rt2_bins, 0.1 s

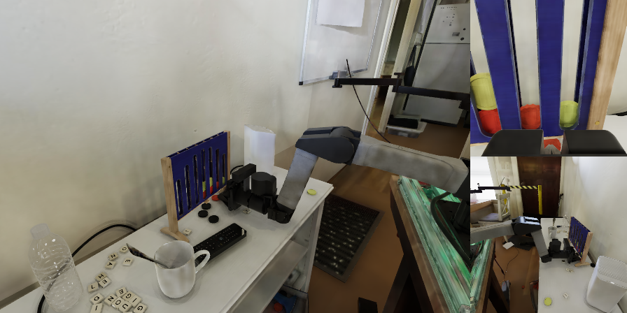R 629 -107 12, 95 -32 -4, -32 -95 -1, 0. Camera 318 567 504, 32 -85 -41, -94 -35 0

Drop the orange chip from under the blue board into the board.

0 122 134 129 131 136 129 255
